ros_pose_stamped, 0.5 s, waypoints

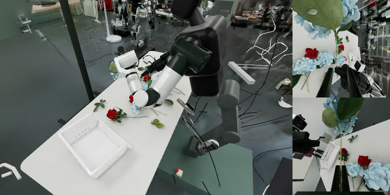R 352 12 255, 55 76 -36, 33 -59 -74, 2. L 397 84 341, 34 -68 -65, 4 -68 74, 31. Camera -157 845 880, 38 -65 -66, -87 -50 -1
right_pose: {position: {x: 0.3524, y: 0.0121, z: 0.2546}, orientation: {x: -0.824, y: -0.015, z: -0.340, w: 0.452}}
right_gripper: {position: 0.0020}
left_pose: {position: {x: 0.3970, y: 0.0844, z: 0.3407}, orientation: {x: 0.903, y: 0.089, z: 0.152, w: 0.393}}
left_gripper: {position: 0.0313}

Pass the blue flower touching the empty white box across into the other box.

right_pose: {position: {x: 0.3720, y: -0.1629, z: 0.2206}, orientation: {x: -0.723, y: 0.240, z: -0.468, w: 0.448}}
right_gripper: {position: 0.0000}
left_pose: {position: {x: 0.3968, y: 0.0846, z: 0.3407}, orientation: {x: 0.903, y: 0.089, z: 0.152, w: 0.392}}
left_gripper: {position: 0.0320}
